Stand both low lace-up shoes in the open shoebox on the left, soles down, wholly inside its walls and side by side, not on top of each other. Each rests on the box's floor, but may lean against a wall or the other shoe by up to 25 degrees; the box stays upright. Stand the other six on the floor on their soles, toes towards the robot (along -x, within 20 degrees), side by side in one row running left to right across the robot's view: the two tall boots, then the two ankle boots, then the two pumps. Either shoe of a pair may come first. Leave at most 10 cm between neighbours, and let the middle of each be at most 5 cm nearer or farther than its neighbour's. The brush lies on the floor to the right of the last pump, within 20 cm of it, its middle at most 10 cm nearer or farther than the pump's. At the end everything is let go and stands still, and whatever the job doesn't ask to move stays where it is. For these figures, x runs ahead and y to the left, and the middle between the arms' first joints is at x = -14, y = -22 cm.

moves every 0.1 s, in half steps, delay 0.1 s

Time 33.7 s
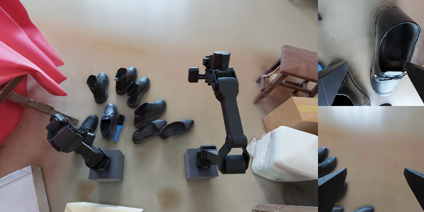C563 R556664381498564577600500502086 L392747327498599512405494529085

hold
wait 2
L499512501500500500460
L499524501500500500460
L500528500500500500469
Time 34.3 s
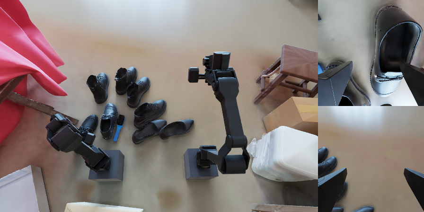C563 R556664381498564577600500502086 L392749327497599512405494529060

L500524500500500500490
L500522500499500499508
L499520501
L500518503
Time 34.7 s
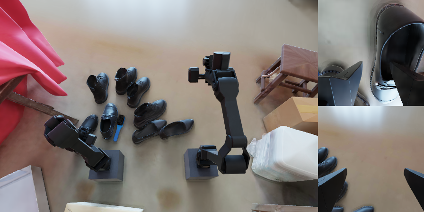C563 R556664381498564577600500502086 L392753327498599512405494529041

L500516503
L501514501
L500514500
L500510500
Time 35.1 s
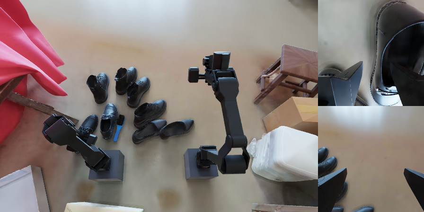C563 R556664381498564577600500502086 L392757328498599512405494530040

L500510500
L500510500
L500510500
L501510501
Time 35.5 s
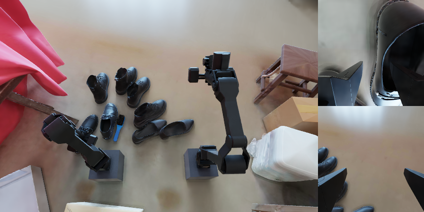C563 R556664381498564577600500502086 L391758328498599512405494530040

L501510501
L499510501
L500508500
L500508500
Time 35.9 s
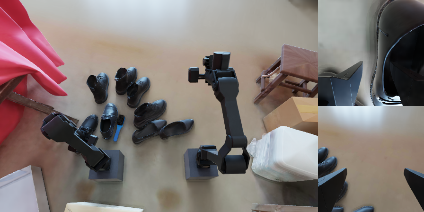C563 R556664381498564577600500502086 L391760328498599512405494530040

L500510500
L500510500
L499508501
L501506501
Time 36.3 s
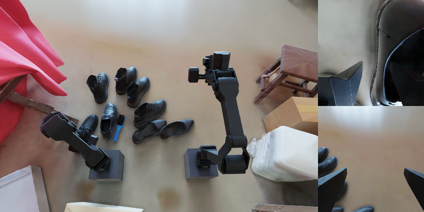C563 R556664381498564577600500502086 L391762328498599511405494530040

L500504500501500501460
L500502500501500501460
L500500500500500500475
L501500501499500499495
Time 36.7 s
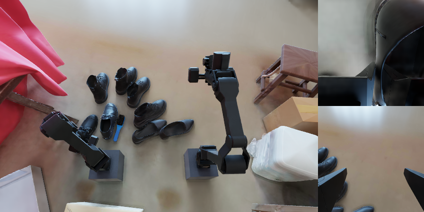C563 R556664381498564577600500502086 L391762328497599512405494529004

hold
hold
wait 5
L490462485
L480422469
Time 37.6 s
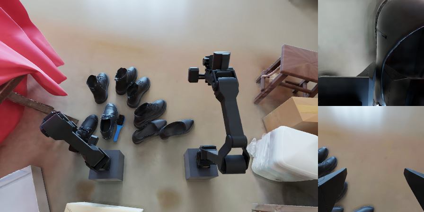C563 R556664381498564577600500502086 L391761328497599512405494529003

L461416445
L450430431499500501497
L440436424
L441436426
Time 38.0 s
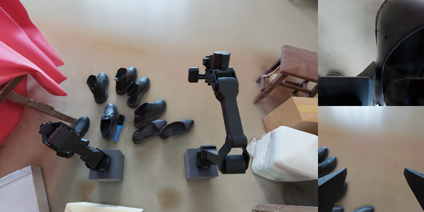C563 R556664381498564577600500502086 L383747317498599511404495529003

L443436424499502501497
L444436426
L444434426
L444434426
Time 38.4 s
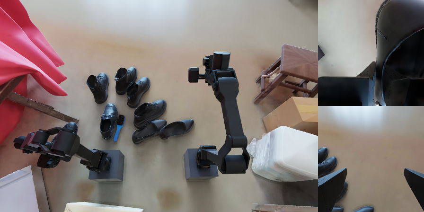C563 R556664381498564577600500502086 L371734303498599511405494530003

L441434426499500501497
L444434426
L444434428
L446436427
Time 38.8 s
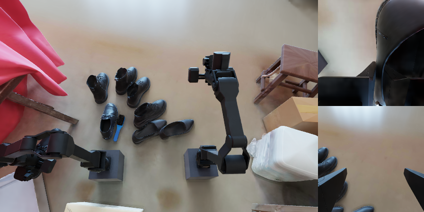C563 R556664381498564577600500502086 L358720286497599511405494529003

L443434427499500501497
L446432427
L468460458
L490486485
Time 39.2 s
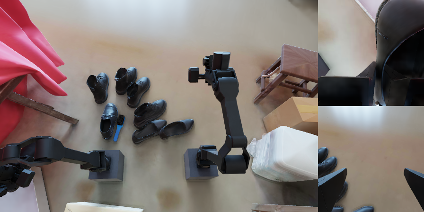C563 R556664381498564577600500502086 L348710275497599511405494529003

hold
hold
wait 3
L490502493500494500497
L463510466500476500497
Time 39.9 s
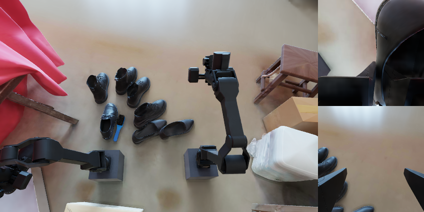C563 R556664381498564577600500502086 L348709274497599511405494529003

L430524431499454501497
L410540398500436503497
L404554375500428503497
L414566365501424504497
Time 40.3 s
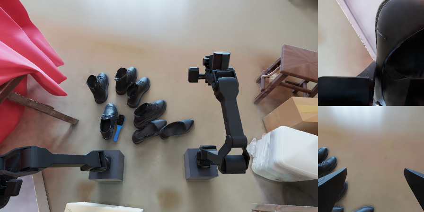C563 R556664381498564577600500502086 L334716259494599509400494496003

L434570371501430504497
L455560392503444503497
L474538432501464501497
L490516473500486500497
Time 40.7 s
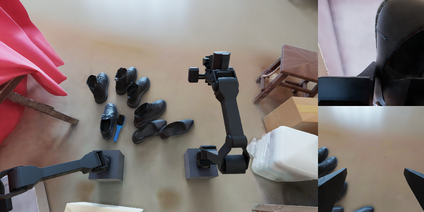C563 R556664381498564577600500502086 L322730236489599505412493454003

L497502497
hold
hold
hold
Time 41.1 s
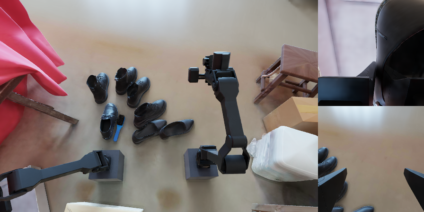C563 R556664381498564577600500502086 L321731235489599505413493451003

hold
L499510499
L499522499501498501497
L500532500504498501497
L500526500
L500524500
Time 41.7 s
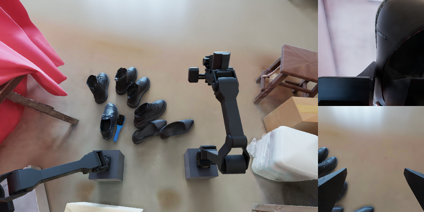C563 R556664381498564577600500502086 L321735234489599506414493450003

L499526499
L497532500
L499524499
L499524499
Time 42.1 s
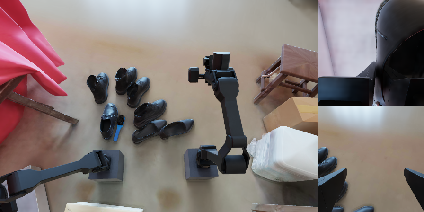C563 R556664381498564577600500502086 L321741234489599506414493450003

L499528499
L499532499
L500524500
L500524500
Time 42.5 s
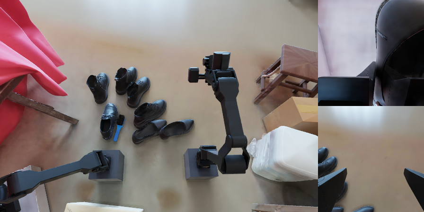C563 R556664381498564577600500502086 L321745234489599506414493450003

L499526499
L499528499
L499526499
L499522499
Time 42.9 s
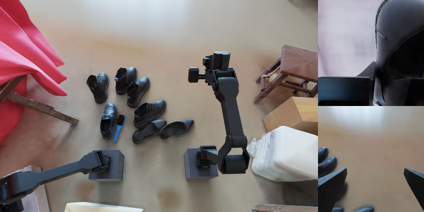C563 R556664381498564577600500502086 L321750234489599506414493450003

L499520499
L500518500
L500516500
L500516500
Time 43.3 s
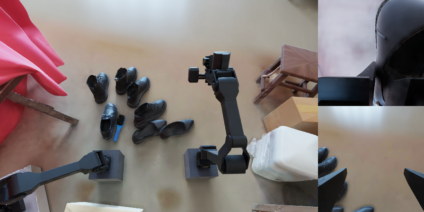C563 R556664381498564577600500502086 L320754234489599506414493450003

L500514500
L500512500
L500510500
L500510500
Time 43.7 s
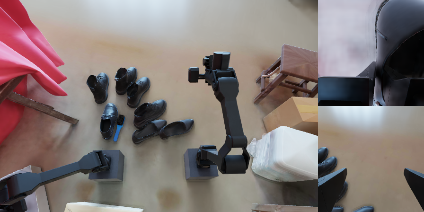C563 R556664381498564577600500502086 L320757234489599506414493450003

L500510500
L500510500
L500510500
L500510500
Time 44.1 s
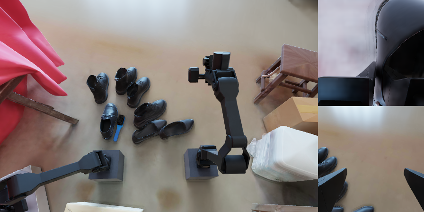C563 R556664381498564577600500502086 L320758234489599506414493450003

L501510501
L501510501
L500510500
L500510500
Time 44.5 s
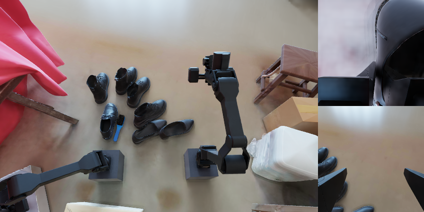C563 R556664381498564577600500502086 L320760234489599506414493450003

L500510500
L500508500
L500504500
hold
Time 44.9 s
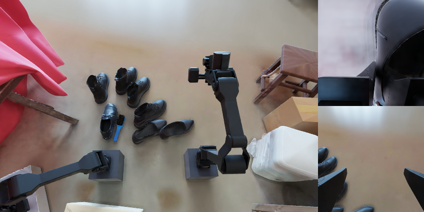C563 R556664381498564577600500502086 L320761234488599506414493450003

hold
hold
L500502500500500500518
L500502500500500500518
L500500500500500500516
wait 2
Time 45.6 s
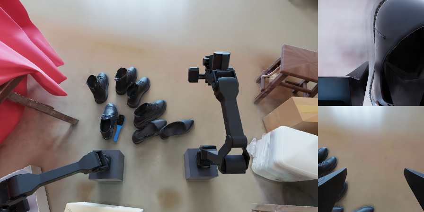C563 R556664381498564577600500502086 L320761234488599506414493450022

hold
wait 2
L504460501
L509420506
L516404521499502504519
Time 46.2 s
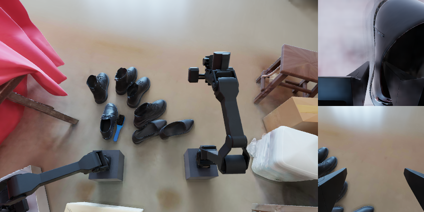C563 R556664381498564577600500502086 L320757234488599506414493450021

L524412535496502507519
L535432556496504510510
L540444567493506513500
L543448573492506514500
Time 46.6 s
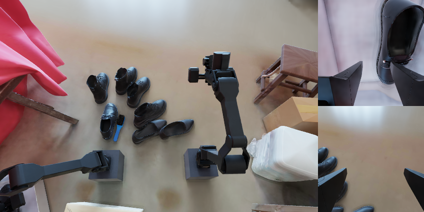C563 R556664381498564577600500502086 L326740242483598505413487452041

L543446573492506514500
L526466542496502507500
L507490513
hold
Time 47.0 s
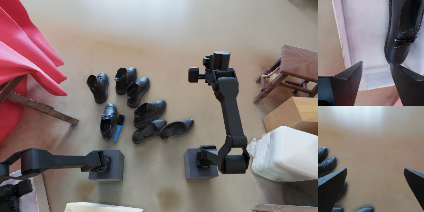C563 R556664381498564577600500502086 L332731254476597501413479456040

hold
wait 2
L499500507
L497504531503502500500
L496506564506506500500
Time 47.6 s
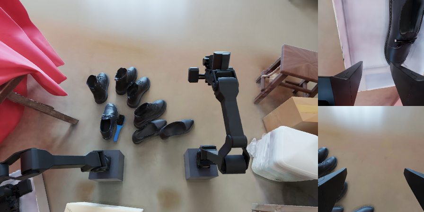C563 R556664381498564577600500502086 L332732254476597501413479455040

L497508598507508499500
L503510626508510497500
L513512647511510497500
L529514665511512497500
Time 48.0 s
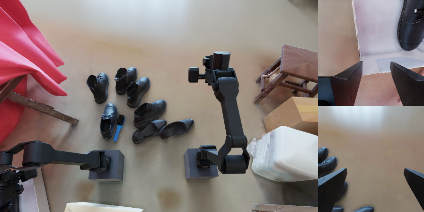C563 R556664381498564577600500502086 L332733275478597507410483460040

L547516675511514494500
L568516676513514493500
L589518672513514490500
L608518664511516489500
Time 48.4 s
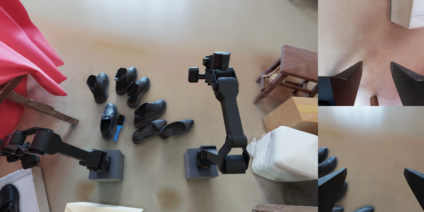C563 R556664381498564577600500502086 L343736309483597516406489467040

L626520649510516487500
L637520629508516486500
L644520605507514484500
L645518583506514486500
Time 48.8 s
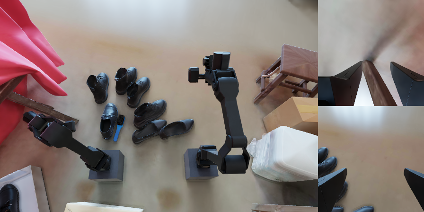C563 R556664381498564577600500502086 L372740339495597522402500478040

L643518562503514486500
L635518543501512487500
L618516526500510489500
L601514512498510490500
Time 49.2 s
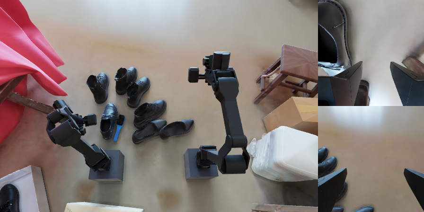C563 R556664381498564577600500502086 L396743347504597523401508486040

L581512503500508492500
L559508499499506493500
L534504500
L514502500
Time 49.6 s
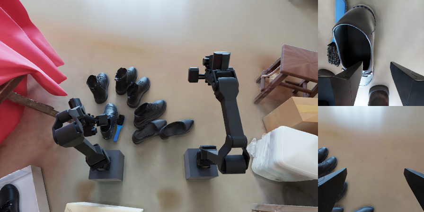C563 R556664381498564577600500502086 L410745348510597522401512491040

L504502499
hold
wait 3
L500510503
L500522506
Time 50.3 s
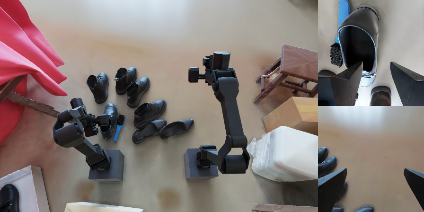C563 R556664381498564577600500502086 L411745348510597521401512491040

L500528506
L501526504
L501524504
L501522504
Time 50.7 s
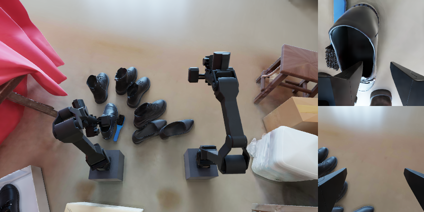C563 R556664381498564577600500502086 L411750349510597522401512491040

L501520504
L501518504
L501514504
L501514504
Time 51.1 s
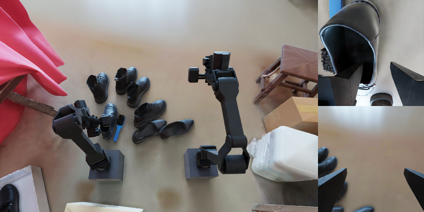C563 R556664381498564577600500502086 L412754350510597522401512491040

L501512501
L500510503
L501510501
L501510501
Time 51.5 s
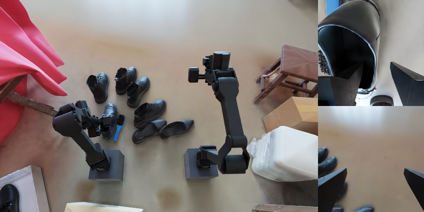C563 R556664381498564577600500502086 L412756350510597522401512491040

L500510500
L500510500
L501510501
L501510501
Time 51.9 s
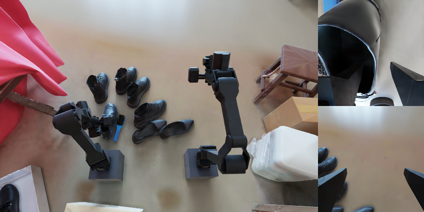C563 R556664381498564577600500502086 L412758351510597522401512491040

L501508501
L501508501
L501510501
L501510501
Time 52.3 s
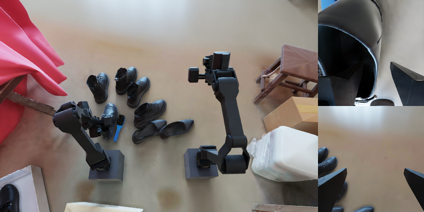C563 R556664381498564577600500502086 L413760351510597522401512491040

L501510501
L500506500500502500460
L500502500500502500460
L500500500500500500475
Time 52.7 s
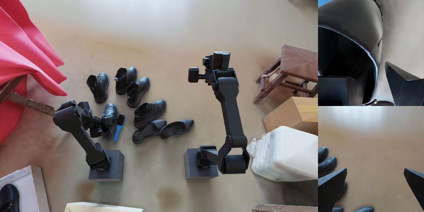C563 R556664381498564577600500502086 L413761351510597522401512491004

hold
hold
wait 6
L489460483
L476422465
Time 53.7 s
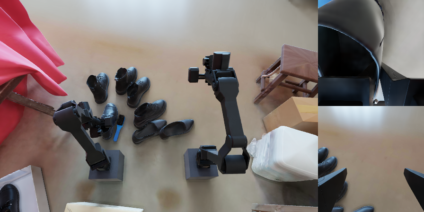C563 R556664381498564577600500502086 L412759351510597522401512491003

L454416444501502501498
L446430427
L437434424501502504498
L438436423
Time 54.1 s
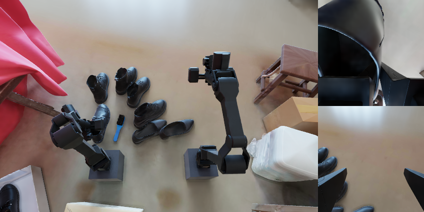C563 R556664381498564577600500502086 L403745339510597522401512491003

L438434423
L437434424
L438434423501502501498
L438434426
